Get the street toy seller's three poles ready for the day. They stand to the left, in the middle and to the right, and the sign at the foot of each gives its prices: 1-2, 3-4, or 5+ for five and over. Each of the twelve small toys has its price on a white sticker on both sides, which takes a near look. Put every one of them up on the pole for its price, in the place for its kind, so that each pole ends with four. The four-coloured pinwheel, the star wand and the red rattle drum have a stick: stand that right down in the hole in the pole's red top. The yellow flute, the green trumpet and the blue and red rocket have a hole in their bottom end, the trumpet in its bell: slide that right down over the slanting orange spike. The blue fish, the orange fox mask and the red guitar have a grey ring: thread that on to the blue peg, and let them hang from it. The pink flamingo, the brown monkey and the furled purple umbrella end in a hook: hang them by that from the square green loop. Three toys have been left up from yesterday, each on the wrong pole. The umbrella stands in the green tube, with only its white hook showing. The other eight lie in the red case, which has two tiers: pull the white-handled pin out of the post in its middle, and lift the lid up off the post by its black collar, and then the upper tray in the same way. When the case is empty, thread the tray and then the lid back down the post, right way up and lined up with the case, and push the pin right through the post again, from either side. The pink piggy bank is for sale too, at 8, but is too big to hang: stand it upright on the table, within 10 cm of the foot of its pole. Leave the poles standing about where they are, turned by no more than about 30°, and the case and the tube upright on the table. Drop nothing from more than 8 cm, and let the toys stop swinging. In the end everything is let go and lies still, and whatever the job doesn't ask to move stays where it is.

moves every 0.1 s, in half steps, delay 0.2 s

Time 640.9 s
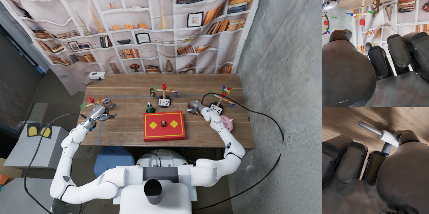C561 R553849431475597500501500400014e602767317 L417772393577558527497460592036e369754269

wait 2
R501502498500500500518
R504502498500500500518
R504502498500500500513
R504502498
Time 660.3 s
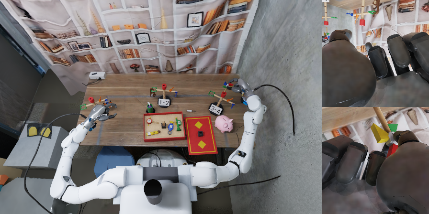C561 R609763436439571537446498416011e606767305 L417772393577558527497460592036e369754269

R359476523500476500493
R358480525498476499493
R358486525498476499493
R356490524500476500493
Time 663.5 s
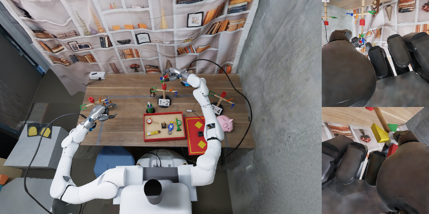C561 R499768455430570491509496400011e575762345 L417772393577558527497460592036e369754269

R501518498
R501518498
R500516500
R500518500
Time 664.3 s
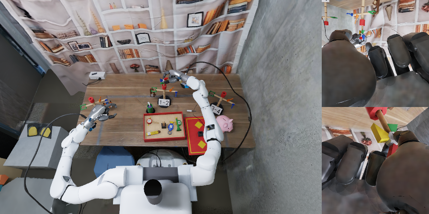C561 R499774455429570491509496401011e575764344 L417772393577558527497460592036e369754269

hold
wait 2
R501502498500500500518
R504504498500500500518
R504502498500500500513
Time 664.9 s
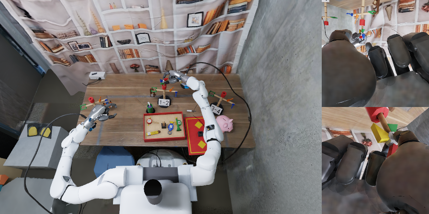C561 R499775455430570490509495401011e575764344 L417772393577558527497460592036e369754269

hold
hold
hold
hold
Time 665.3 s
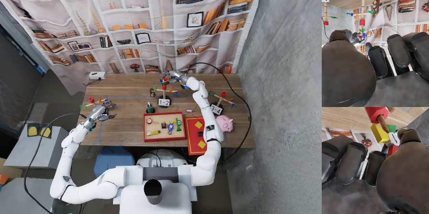C561 R499775454430570490509495401023e575765343 L417772393577558527497460592036e369754269

hold
hold
hold
hold
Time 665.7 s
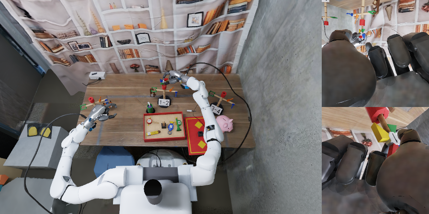C561 R499775454430570490509495401023e575764343 L417772393577558527497460592036e369754269

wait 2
R511488502
R521478504
R533448504499500497500
R537428501497500493500
R501426461493494472500
R462438418491488454500
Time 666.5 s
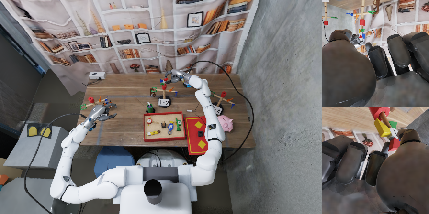C561 R504770454431571488509493401023e577761344 L417772393577558527497460592036e369754269

R442486384496482449507
R454532376501482449507
R472574377503484453507e545486481
R471584379506484459500e546486479
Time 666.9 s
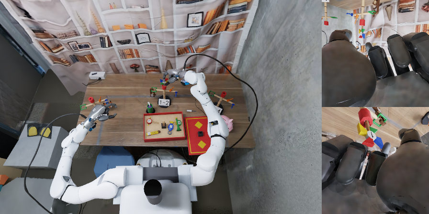C561 R501763438455587481512485402027e581753347 L417772393577558527497460592036e369754269

R477596385509486463506
R473600384507484466500
R475606388507486474506
R475608393507490476500e518506483
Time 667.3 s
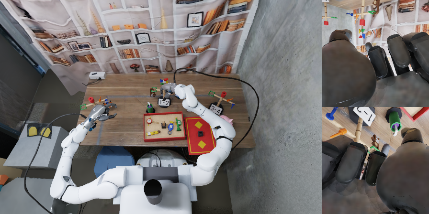C561 R497779417483597483516486402034e588753343 L417772393577558527497460592036e369754269

R473614394507492481500e511508486
R472616396510490483500
R469622398509494489500
R465626396507496493500
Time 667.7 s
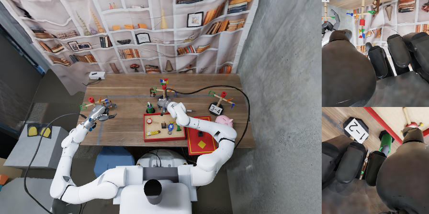C561 R494799399498600491518491402039e590756339 L417772393577558527497460592036e369754269

R462614409506496499500e475558475
R465604420505498503500
R478572449
R484554462501500503500
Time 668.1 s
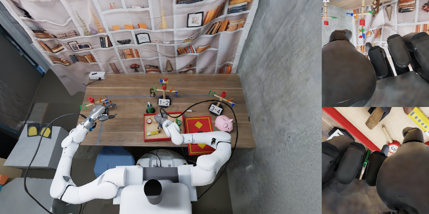C561 R487819383501600499519499402039e587766334 L417772393577558527497460592036e369754269

R493522489e495526478
R498510492e497516486
hold
R498498503
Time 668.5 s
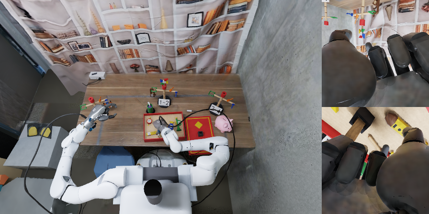C561 R485828377499600501519501402039e585773330 L417772393577558527497460592036e369754269

hold
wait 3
R499522502
R499540502
R502540497
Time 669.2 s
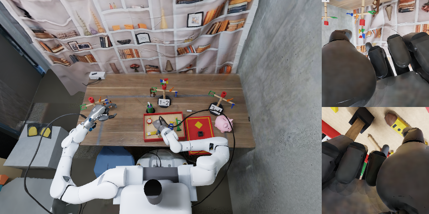C561 R484828378499600501519502402039e585774329 L417772393577558527497460592036e369754269

R501532498
R500526500e497522475
R501526498e497524475
R501522498
